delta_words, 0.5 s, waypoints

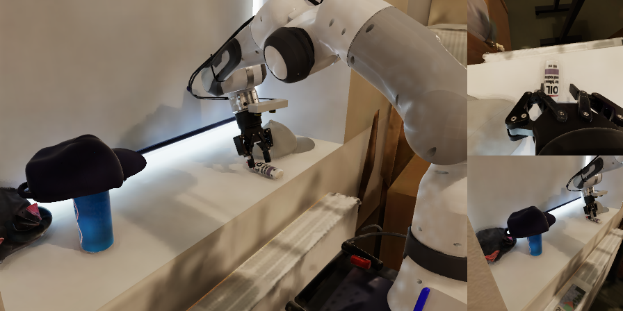R 81 461 1150, 26 91 -31, -73 -3 -69, 66. Camera 497, 0 35 94, 100 0 0

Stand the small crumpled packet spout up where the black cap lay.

R right 4 down 16 away 12 tipaway 1 tipright 1 close 1
